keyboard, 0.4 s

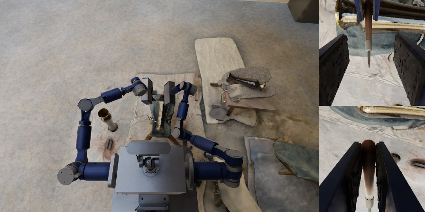R 0 1051 664, -42 88 24, 1 27 -96, 11. L -54 993 645, 29 92 25, 0 26 -97, 39. Camera 1502, -1 87 50, 100 1 0

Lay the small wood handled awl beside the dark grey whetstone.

R> x11 L> d10 f23 w5
